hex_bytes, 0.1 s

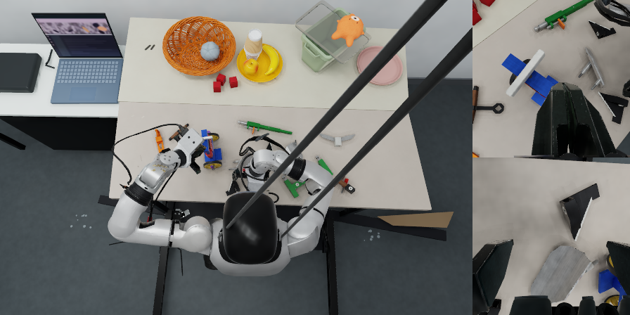R 42 979 241, -26 96 -6, -97 -26 3, 81. L -96 854 308, 54 67 51, 68 0 -73, 0. Camera 1046, 1 95 31, 100 -1 0

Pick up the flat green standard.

8148668388E57DC6A6001800800800800800800FFF
